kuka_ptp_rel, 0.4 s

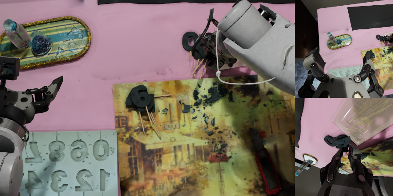R joints -2 -67 -29 -55 86 47 14, 520 -171 37, 10 15 -98, -72 -67 -17, 17. L joints 89 -84 -92 -127 77 -7 -63, 458 228 236, 81 -16 -57, -18 -98 1, 121. Camera 218 12 1163, 18 -2 -98, -8 -100 0

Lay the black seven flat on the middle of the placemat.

R: PTP_REL {A1 5.82, A2 6.15, A3 -3.29, A4 -16.81, A5 1.62, A6 1.44, A7 -5.82}
R: GRIP(11.0)
